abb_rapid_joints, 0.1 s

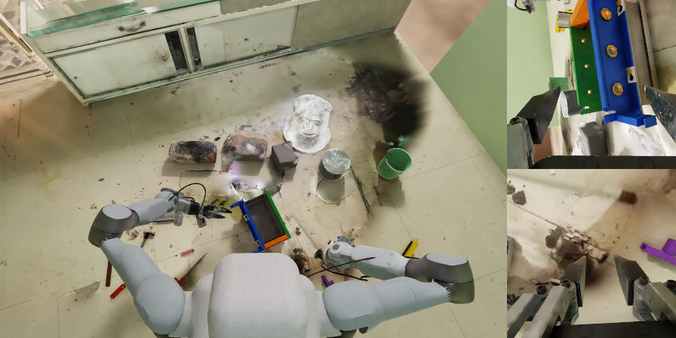R joints -4 15 -92 114 143 9 35, 191 -317 124, 4 7 -100, -64 -76 -8, 31. L joints -5 -45 100 -65 58 -35 -52, 386 116 202, -8 -90 -42, -6 43 -90, 85. Camera 46 15 1509, 41 -2 -91, 0 -100 2
T_ROB_R: MoveAbsJ [-3.6,14.6,-92.5,114.5,143.4,9.0,34.7], vmax, fine, tool0;
T_ROB_R: g_MoveTo 31.3;
T_ROB_L: MoveAbsJ [-4.9,-45.2,99.5,-64.6,57.6,-35.2,-51.7], vmax, fine, tool0;
T_ROB_L: g_MoveTo 85.0;

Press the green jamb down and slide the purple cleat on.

T_ROB_R: MoveAbsJ [-6.5,12.5,-93.2,111.7,148.6,9.8,29.9], vmax, fine, tool0;
T_ROB_R: g_MoveTo 32.0;
T_ROB_L: g_MoveTo 85.7;
